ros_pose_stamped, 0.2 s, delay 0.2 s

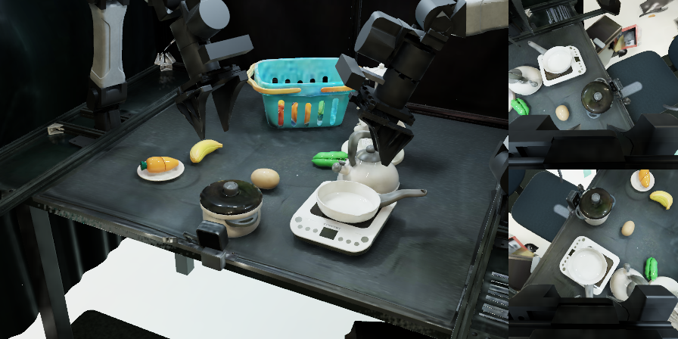R -103 -232 143, -20 36 -91, 88 48 -1, 50. L -185 68 165, -24 -50 -83, -91 42 1, 51. Camera -1070 -435 656, 79 37 -49, 42 -91 -1
right_pose: {position: {x: -0.1034, y: -0.2315, z: 0.1431}, orientation: {x: -0.500, y: -0.839, z: -0.107, w: 0.185}}
right_gripper: {position: 0.0497}
left_pose: {position: {x: -0.1853, y: 0.0677, z: 0.1654}, orientation: {x: 0.515, y: -0.806, z: 0.153, w: 0.249}}
left_gripper: {position: 0.0507}

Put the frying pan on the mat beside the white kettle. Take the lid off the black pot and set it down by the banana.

right_pose: {position: {x: -0.1034, y: -0.2517, z: 0.1196}, orientation: {x: -0.483, y: -0.860, z: -0.079, w: 0.144}}
right_gripper: {position: 0.0496}
left_pose: {position: {x: -0.1976, y: 0.0644, z: 0.1477}, orientation: {x: 0.510, y: -0.819, z: 0.136, w: 0.224}}
